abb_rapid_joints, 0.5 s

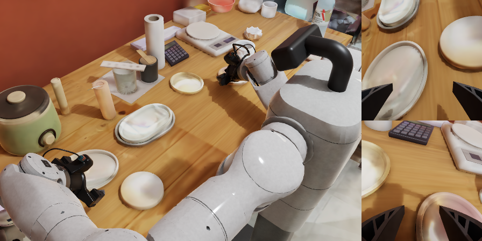R joints 85 94 -69 -124 -46 56 40, 447 -362 38, 76 -27 -59, -12 -95 27, 45. L joints 157 5 -144 -93 -34 -13 -61, 402 321 77, 22 -59 -77, -96 2 -29, 90. Camera -131 570 810, 47 -55 -69, -75 -66 1
T_ROB_R: MoveAbsJ [85.2,93.9,-68.9,-124.0,-46.3,56.1,40.3], vmax, fine, tool0;
T_ROB_R: g_MoveTo 44.8;
T_ROB_L: MoveAbsJ [157.2,5.1,-143.9,-92.7,-34.1,-12.8,-61.2], vmax, fine, tool0;
T_ROB_L: g_MoveTo 89.8;

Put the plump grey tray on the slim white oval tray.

T_ROB_R: g_MoveTo 44.5;
T_ROB_L: MoveAbsJ [159.6,18.4,-137.0,-86.0,-37.3,-24.1,-57.5], vmax, fine, tool0;
